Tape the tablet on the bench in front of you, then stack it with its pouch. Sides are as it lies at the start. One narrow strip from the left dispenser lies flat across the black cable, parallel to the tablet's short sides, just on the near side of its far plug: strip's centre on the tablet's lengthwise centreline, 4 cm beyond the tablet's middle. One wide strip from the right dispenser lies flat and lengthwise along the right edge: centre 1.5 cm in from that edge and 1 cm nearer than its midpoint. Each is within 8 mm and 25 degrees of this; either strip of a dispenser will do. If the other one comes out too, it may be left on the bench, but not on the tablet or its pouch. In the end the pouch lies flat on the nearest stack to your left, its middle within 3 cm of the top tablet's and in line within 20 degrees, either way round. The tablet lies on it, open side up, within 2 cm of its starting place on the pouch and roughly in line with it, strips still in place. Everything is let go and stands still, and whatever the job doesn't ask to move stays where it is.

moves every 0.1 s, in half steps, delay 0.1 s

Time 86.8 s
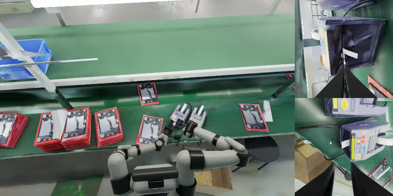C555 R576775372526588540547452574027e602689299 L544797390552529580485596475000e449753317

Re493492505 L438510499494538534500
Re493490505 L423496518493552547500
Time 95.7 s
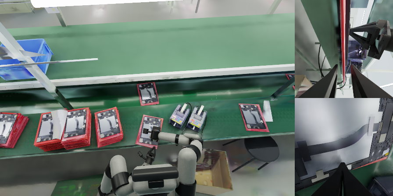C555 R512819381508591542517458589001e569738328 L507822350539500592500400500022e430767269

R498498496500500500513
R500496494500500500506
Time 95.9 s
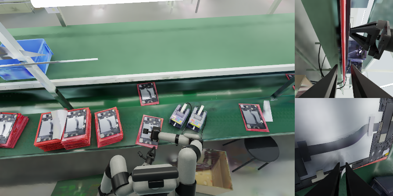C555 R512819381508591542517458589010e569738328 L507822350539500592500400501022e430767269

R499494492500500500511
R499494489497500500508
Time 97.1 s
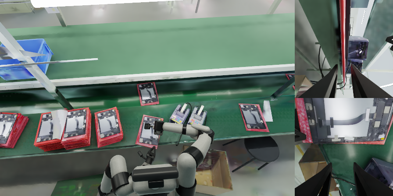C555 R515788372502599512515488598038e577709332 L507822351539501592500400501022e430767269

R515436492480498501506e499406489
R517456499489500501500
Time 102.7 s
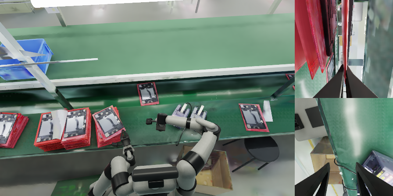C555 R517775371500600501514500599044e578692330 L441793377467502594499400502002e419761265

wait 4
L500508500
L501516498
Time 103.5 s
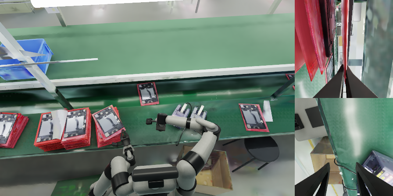C555 R517775371500600501514500599044e578692330 L441793377467500594500400500002e419762265

L501534496e526518483
L501528498e526518483
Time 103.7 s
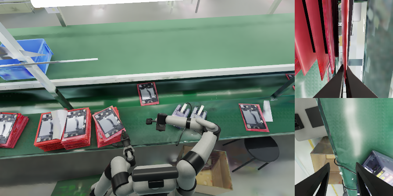C555 R517775371500600501514500599044e578692330 L441796377467500594500400500002e421763264

L501518498497500500514
L504516495496500499505
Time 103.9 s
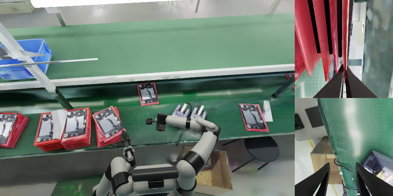C555 R517775371500600501514500599044e578692330 L441797377466499594501400499005e423765263

L504518495494500498500
L502520494493500496500
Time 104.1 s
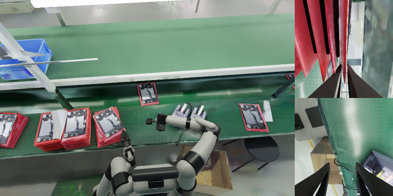C555 R517775371500600501514500599044e578692330 L441796377467498594502400498007e423765263

L502518494493500496500
L502518494494500498500
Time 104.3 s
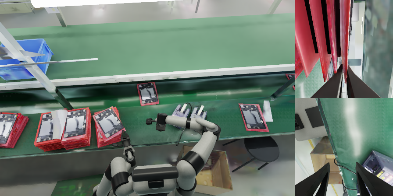C555 R517775371500600501514500599044e578692330 L441797377466498594501400499005e424765263

L503514497
L501510498497500497506
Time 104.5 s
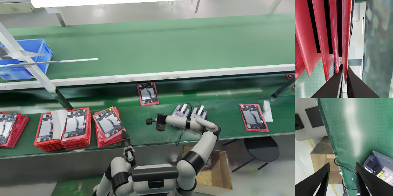C555 R517775371500600501514500599044e578692330 L441797377466499594501400499005e424765263

L501506498497500497506
L508504488
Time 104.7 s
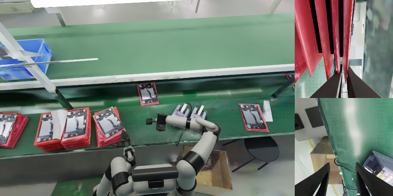C555 R517775371500600501514500599044e578692330 L441798377466500594501400500008e424765263

L514502478
L524498463
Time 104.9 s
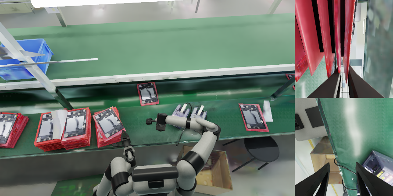C555 R517775371500600501514500599044e578692330 L442797377466500594500400500010e424765262

L528500450
L524494457499502502512
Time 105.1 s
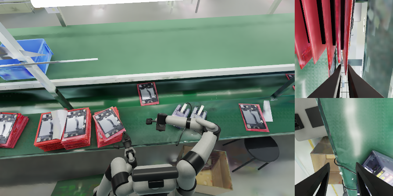C555 R517775371500600501514500599044e578692330 L445798372466501594499400501010e424765260

L518488468502502501512
L507488485502500501507e503500484
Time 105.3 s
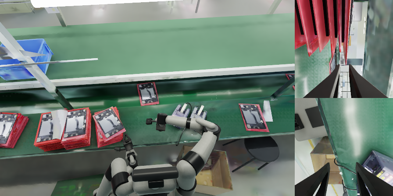C555 R517775371500600501514500599044e578692330 L446797369467501594499400501018e424765258

L505496491
L501502496
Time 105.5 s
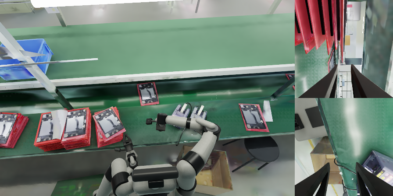C555 R517775371500600501514500599044e578692330 L447796368467500594500400500021e424764257

hold
hold
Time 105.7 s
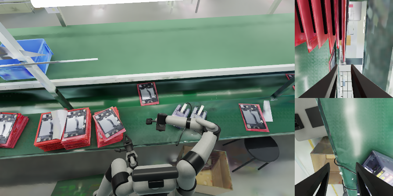C555 R517775371500600501514500599044e578692330 L447797368467501594500400501021e424764257

hold
hold
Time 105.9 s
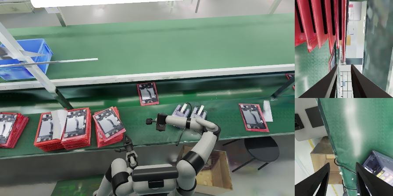C555 R517775371500600501514500599044e578692330 L447796368467501594500400501021e424764256

hold
hold
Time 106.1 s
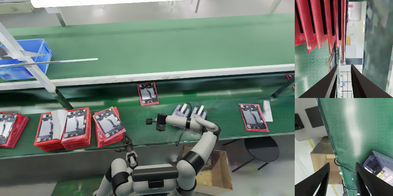C555 R517775371500600501514500599044e578692330 L447796368467501594500400501021e424764256

hold
hold
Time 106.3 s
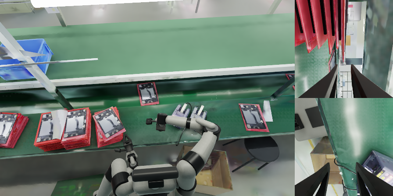C555 R517775371500600501514500599044e578692330 L447796368467501594500400501021e424764256

hold
hold
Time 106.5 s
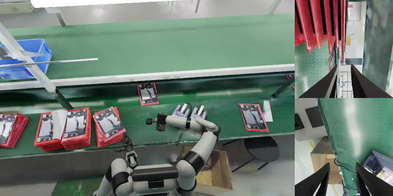C555 R517775371500600501514500599044e578692330 L447796368467501594500400501021e424764256

hold
hold
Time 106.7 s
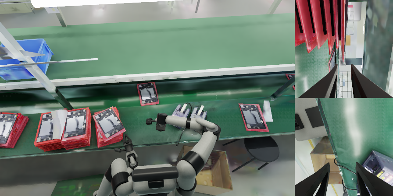C555 R517775371500600501514500599044e578692330 L447796368467501594500400501021e424764256

done
